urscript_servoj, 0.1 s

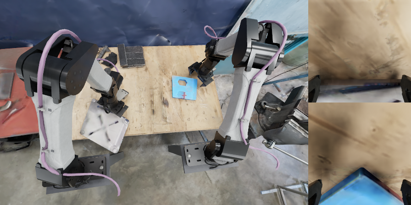R joints -16 152 89 -33 -5 43, 384 -333 27, -7 10 -99, -86 -52 1, 90. L joints -22 141 55 -12 -2 17, 257 144 20, -10 8 -99, -62 -78 0, 90. Camera 59 -3 750, 28 -9 -96, -12 -99 6
servoj([-0.2718, 2.6490, 1.5567, -0.5749, -0.0838, 0.7514]) # right
rq_move(0) # right
servoj([-0.3821, 2.4552, 0.9669, -0.2067, -0.0373, 0.2913]) # left
rq_move(0) # left

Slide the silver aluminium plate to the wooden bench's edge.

servoj([-0.2661, 2.6639, 1.5495, -0.5564, -0.0862, 0.7505]) # right
